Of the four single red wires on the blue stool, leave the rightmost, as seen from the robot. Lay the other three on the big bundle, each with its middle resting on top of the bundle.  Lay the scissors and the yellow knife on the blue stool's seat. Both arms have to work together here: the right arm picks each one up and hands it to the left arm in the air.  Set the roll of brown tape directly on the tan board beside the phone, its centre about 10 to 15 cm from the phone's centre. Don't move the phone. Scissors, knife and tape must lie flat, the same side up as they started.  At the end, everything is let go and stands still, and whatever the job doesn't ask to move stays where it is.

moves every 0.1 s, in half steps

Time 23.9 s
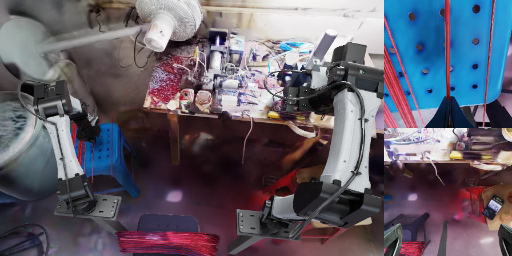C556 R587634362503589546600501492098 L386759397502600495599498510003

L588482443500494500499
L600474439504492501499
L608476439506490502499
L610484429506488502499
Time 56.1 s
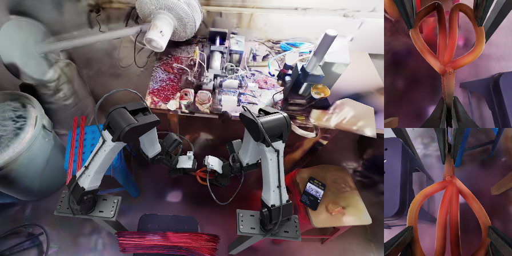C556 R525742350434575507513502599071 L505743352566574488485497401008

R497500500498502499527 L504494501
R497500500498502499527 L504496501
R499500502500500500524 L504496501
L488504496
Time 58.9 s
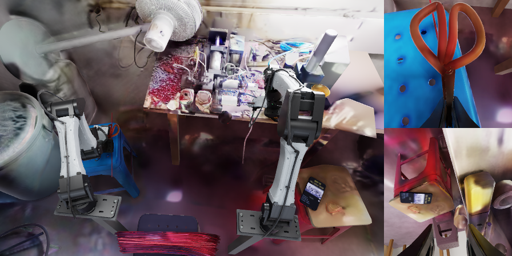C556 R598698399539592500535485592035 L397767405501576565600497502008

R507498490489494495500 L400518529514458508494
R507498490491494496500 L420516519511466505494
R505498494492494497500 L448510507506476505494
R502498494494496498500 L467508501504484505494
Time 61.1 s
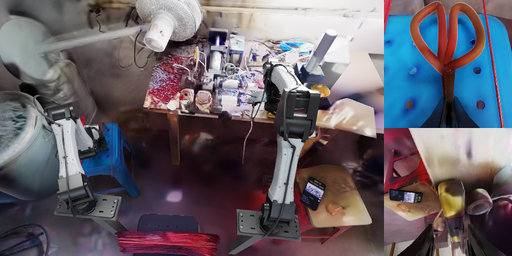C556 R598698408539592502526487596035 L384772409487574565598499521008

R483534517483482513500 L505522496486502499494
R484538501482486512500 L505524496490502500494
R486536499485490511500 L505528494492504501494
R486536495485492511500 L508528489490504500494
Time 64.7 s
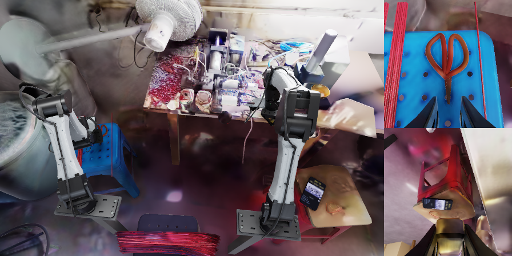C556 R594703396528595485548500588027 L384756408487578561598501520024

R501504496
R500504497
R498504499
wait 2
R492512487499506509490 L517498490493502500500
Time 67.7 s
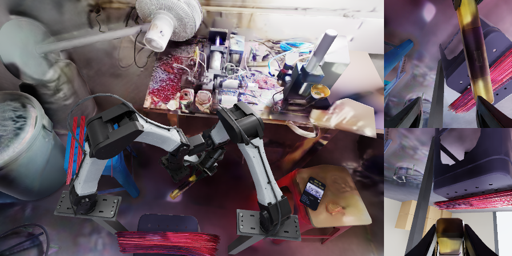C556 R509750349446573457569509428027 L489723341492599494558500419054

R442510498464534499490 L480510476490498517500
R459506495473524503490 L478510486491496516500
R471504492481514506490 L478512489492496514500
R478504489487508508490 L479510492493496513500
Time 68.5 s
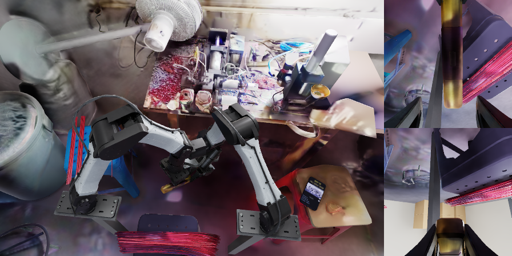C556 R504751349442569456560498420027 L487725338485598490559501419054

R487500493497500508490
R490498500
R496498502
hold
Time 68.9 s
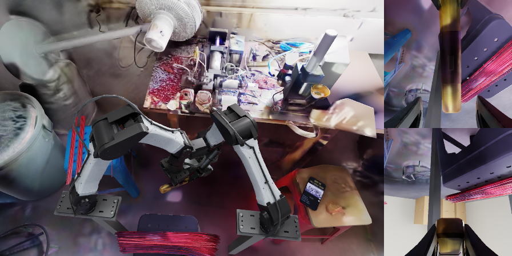C556 R502750349440566455560499420027 L487725338485598489559500419054

hold
R503502500
R503502500
R503502500
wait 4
L500516497
L497532493499500502500
L495548489498500503500
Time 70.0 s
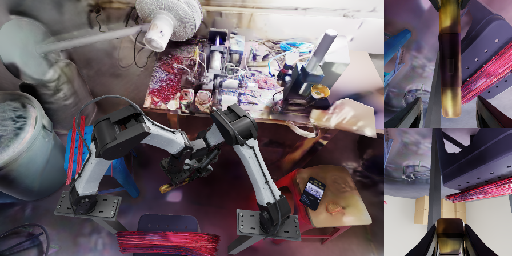C556 R502750348440566455560499420027 L487727338484598489559500419054

L492556487496498505500
L492552487
L492548487
L491542489
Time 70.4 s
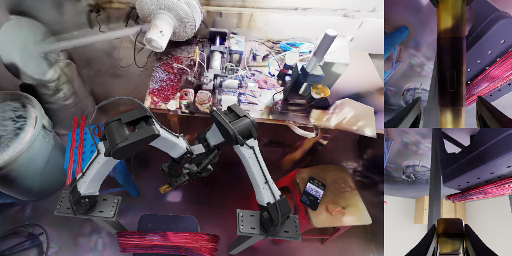C556 R502750348440566455560499420027 L485735337482598488560501420054

L493540490
L494528491
L496516492
L496506492
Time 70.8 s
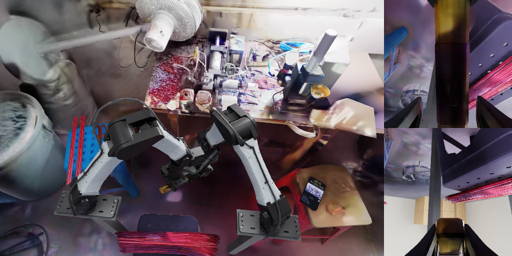C556 R502751349440566455560499420027 L485739337483598488560500420054

L496504492
L494502491499502502460
L496500495499500502460
L497500498499500502465
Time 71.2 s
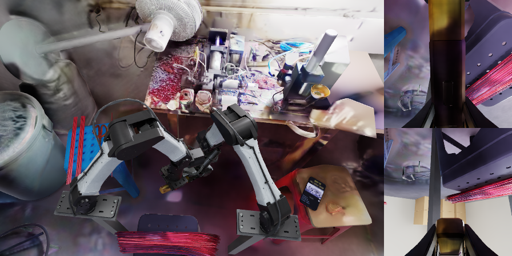C556 R502751349440567455560499420027 L485739336483598487560500420027

L496500499500500503474
L496500499500502503474
L496500499499500502474
L496500499
L496500499
L496500499
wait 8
R501500498498502499532
R501500498498502499532
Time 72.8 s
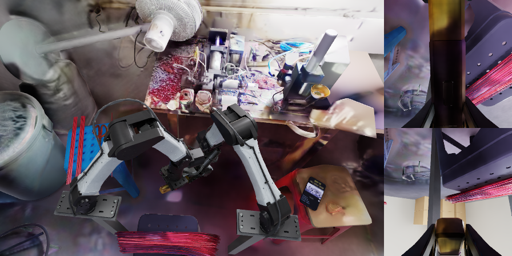C556 R502751349440567455560499420044 L485739335483598487560500420027

R501500498498500499527
L503500502
R517504507502502501500 L509500504
R534510517505502504500 L509500504
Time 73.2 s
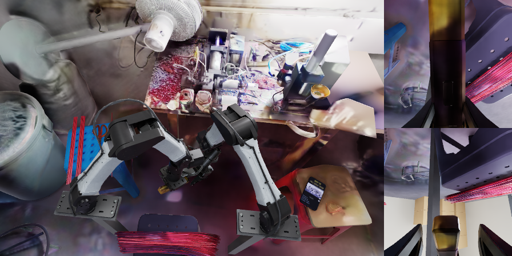C556 R503751349440566455560499420057 L484739335481597486560500420027

R560500526515504513500 L491504513502496497490
R582492530526506521500 L472508522501492498490
R603470535547506527500 L437514536500482500490
R605446556573504533500 L417516554500476500490
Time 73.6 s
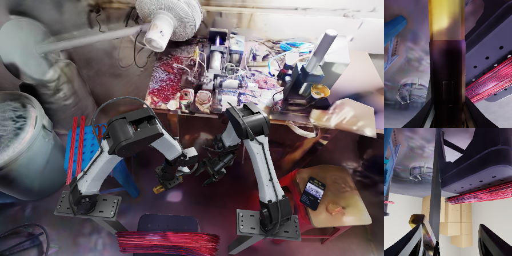C556 R519751348434565463553506415057 L475742337479596483565501424027

R596426586597498523507 L399518565502468497490
R588424607611494511507 L395518575506466495490
R584432610613488487506 L392520582513462492490
R584440602610486471500 L394520589519460491490
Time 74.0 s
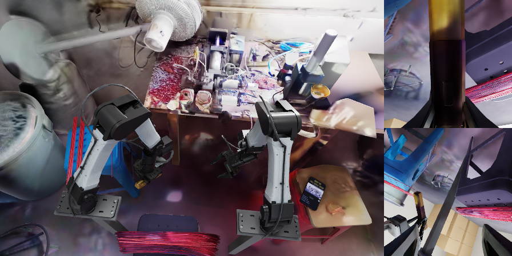C556 R535741358430571494549543424066 L453746344481595475582501442027

R588444600603488456500 L393522593524460490490
R594442602599490448500 L393524598529460491490
R603438606595496440505 L387526599532458493490
R608434610592498433505 L383528601535458496490
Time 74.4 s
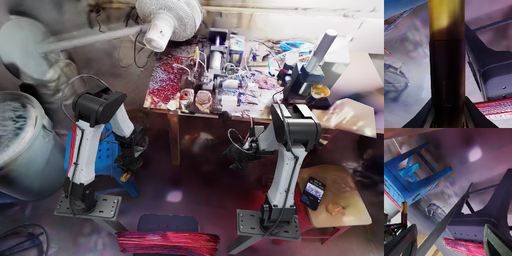C556 R547733366447581523563556447070 L434750356490597479595503468027

R614424609589502428506 L377532599537458497490
R618416610585506426500 L373534594538460498490
R624406609582512424500 L371534594542462500490
R629396608582516421500 L370532596543464502490
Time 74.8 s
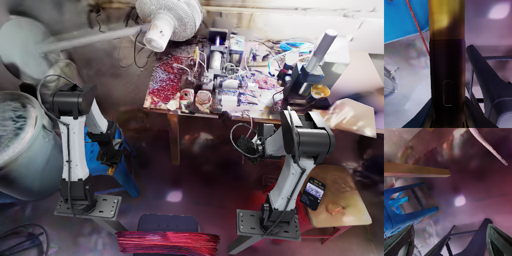C556 R562726376474582551579548463074 L413756366496600492600504497027

R634386609577522417500 L368530602548466502490
R638376609575528416500 L363528611552468503490
R637374611568534416500 L366526615554472504490
R635374610564538418500 L368526612553476506490
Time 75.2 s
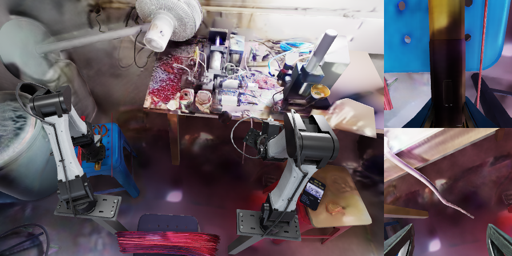C556 R579716388508570571590526465074 L391762376495600509598503519027

R623386603552538424500 L383522601548484505490
R612400598545538431500 L397516591543488506490
R592416578536532442500 L421508576535494506490
R574426558529528452500 L437502568531496505490
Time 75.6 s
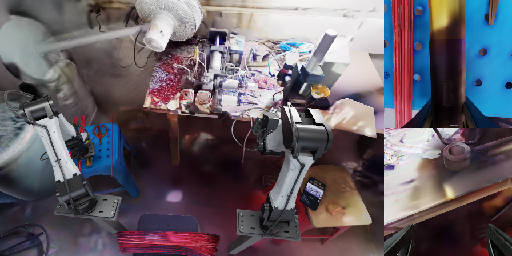C556 R592710399535554576589505455074 L377767385492597522596501529027

R551436539526520467500 L460496552524500505490
R535438530524514478500 L474492540519502504490
R524442525523510485500 L483490534516502504490
R518446523523508489500 L485490534514502505490
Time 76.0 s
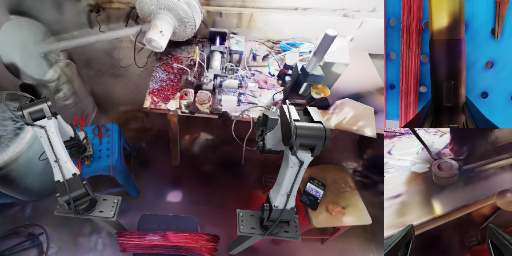C556 R596708401543549576588498452074 L375767387492596526595500530027

R515450523521508491500 L485490531514502505490
R514452522520508492500 L486492529514502505490
R512456521519506494500 L486492527512502504490
R509462519518504496500 L489494519508502503490
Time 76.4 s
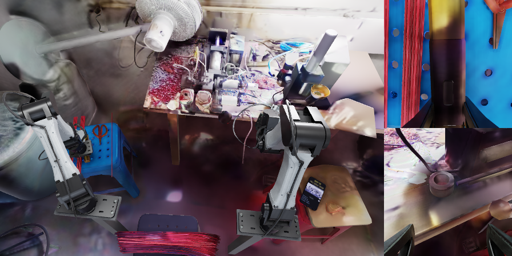C556 R598705402547544577586497449074 L373767389491595530596500529027

R505472513514502498500 L492496511
R501486506506500499500 L496498505
hold
hold
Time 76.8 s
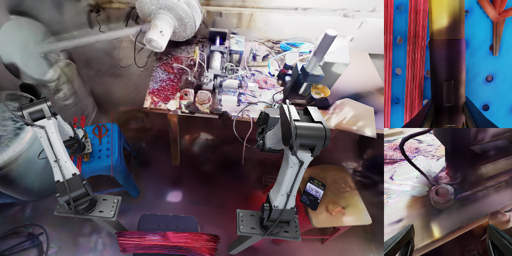C556 R598702404548540578586499448074 L373766391491595531596500529027

hold
R505508511499506502500 L502516497
R511514523499514502500 L504532495
R516520529499522502500 L504542495
R518532523496526502500 L504540495
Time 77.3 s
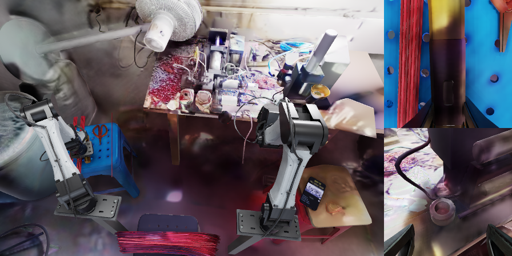C556 R601701409553537576582499443074 L373772389491595530596500529027

R513536512493526503500 L499530502
R514536508492526504500 L495524506
R515532506492524504500 L496514509
R516530504492522504500 L498506503
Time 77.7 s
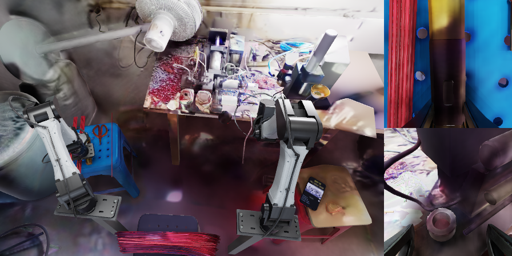C556 R603702413561537570575500434074 L373776390491595530596500529027

R516530502492518504500
R514530501492514504500
R514530501492512504500 L499500502500498500514
R514528501493512503500 L500500500500498500512
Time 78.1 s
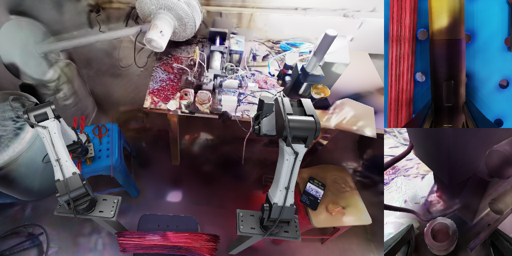C556 R605703416565538566572500430074 L373776390491595531596500529033

R512528497493508503500 L500500500500498500511
R507526490493506503500
R504526488493504503500 L502484497
R504524488493504503500 L502468497
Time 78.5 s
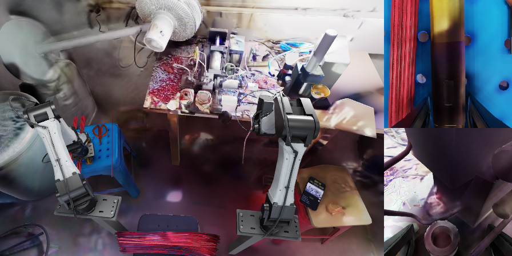C556 R605703416566538565571500429074 L373775390491595531596500529038

R504524488493504503500 L502444497
R503524490493504503500 L496416505
R503522490495504504500 L491400516
R502514494 L491398516
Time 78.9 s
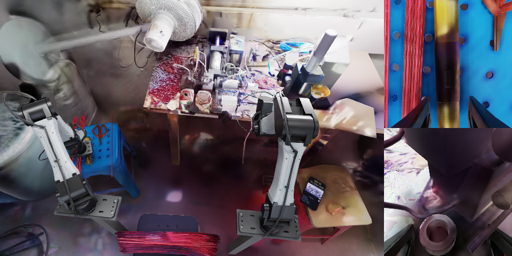C556 R606706415566540564570498428074 L373765390491594531596500529038

R502506497 L496420505
L505440494
L508464489
L507478487
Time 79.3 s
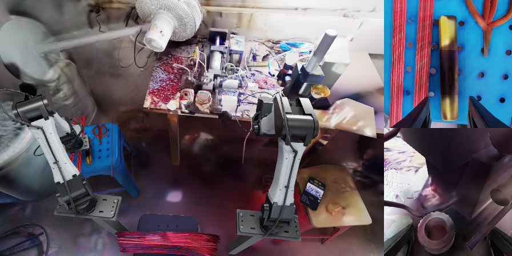C556 R606706415566540563569499428074 L373758391490594532596500529038

L505484494
L502484497
L500482500
L500482500
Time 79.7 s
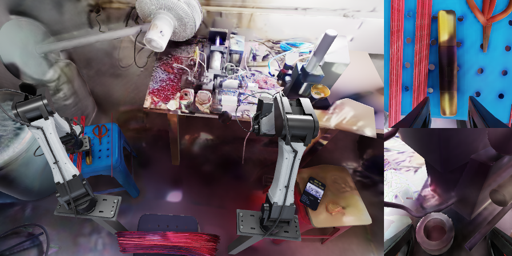C556 R606706415566540563569499428074 L373757390491595530596500529038

L498484503
L498490503
hold
hold
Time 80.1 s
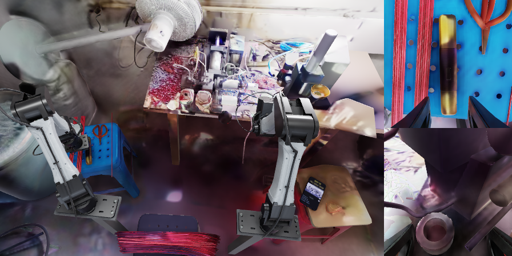C556 R606706415566540563569499428074 L373756390491595531596500529038

hold
hold
hold
R501500498498502499490
R502500497498504499490
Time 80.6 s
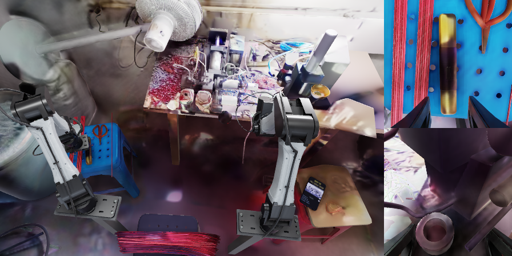C556 R606706415567540563569499428068 L373756390491595531596500529038

R504500495498504499487
R505500494500506500492
R505500494500506500488
R506500492502508501492
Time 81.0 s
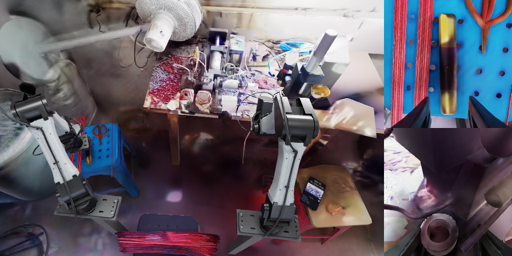C556 R607706414568540561567498426052 L373756390491595531596500529038

R504500491502508501489
R504500491502508501492
R504498491502508501495
R504498491502508501500
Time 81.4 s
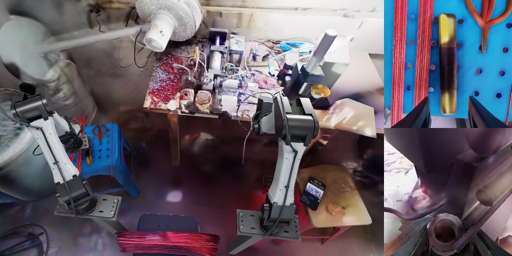C556 R608706413570540559565498424042 L373756390491595531596500529038

R504498491502508501500
R504498491502508501500
R503498492502508501500
R501498496
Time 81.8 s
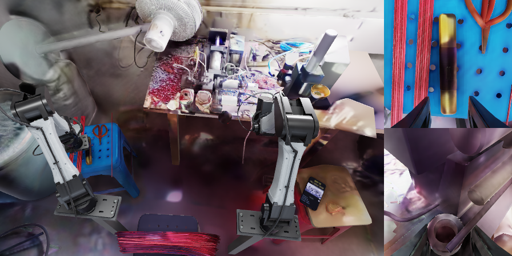C556 R608706412572540557562498422042 L373756390491595531596500529038

hold
hold
hold
hold
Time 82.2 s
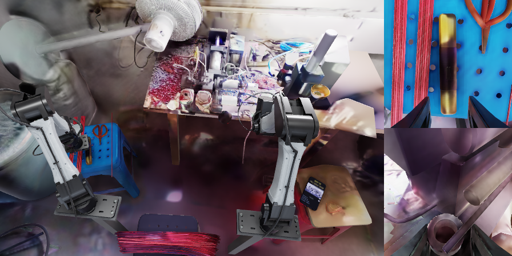C556 R609706412573540556561498421042 L373756390491595531596500529038

hold
hold
hold
R500498500500498500460
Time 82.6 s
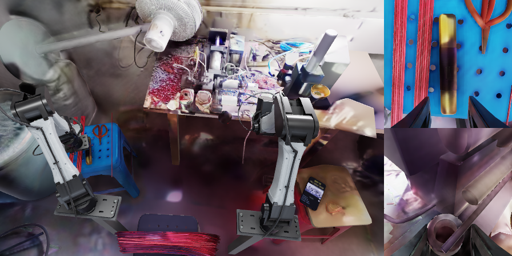C556 R609706412573540555561499421037 L373756390491595531596500529038

R500498500498498499460
R500500500498498499468
R497498500498498499468
R497498500500498500468
R499498502
R493496493500496500490
R483492486
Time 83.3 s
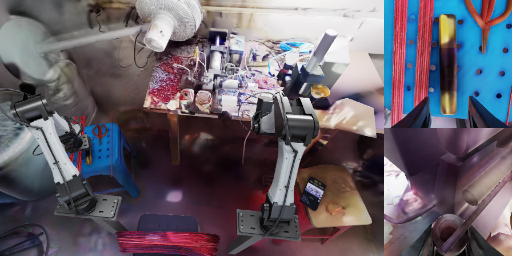C556 R609706411573540555561499420033 L373756390491595531596500529038

R476490475499488502490
R472488470499482502490
R471484469500472500490
R471480472503466500490
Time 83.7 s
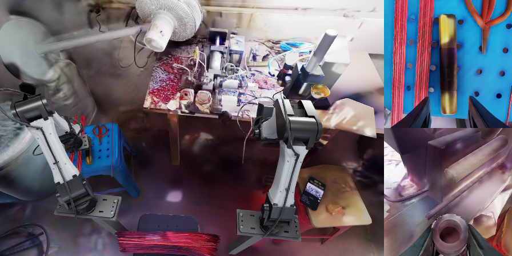C556 R606706405569542559566497425033 L373756390491595531596500529038

R473478473504460501490
R473474476506456502490
R478472482507458500490
R478466489510460500490
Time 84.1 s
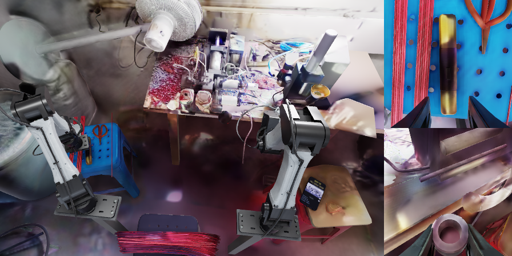C556 R603707397557545568578495438033 L373756390491595531596500529038

R480462508514470501490
R483460517516478499490
R488462521516486499490
R493468517513492499490
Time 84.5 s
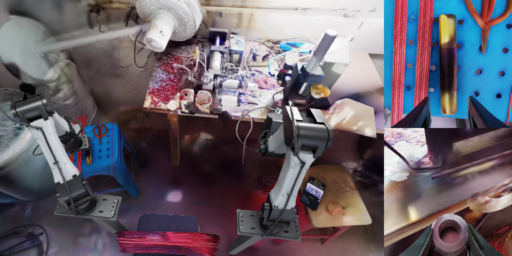C556 R602706397550545574584496445033 L373756390491595531596500529038

R496470512513496499490
R497472510512496501490
R499474509510498500490
R499484504507498500490
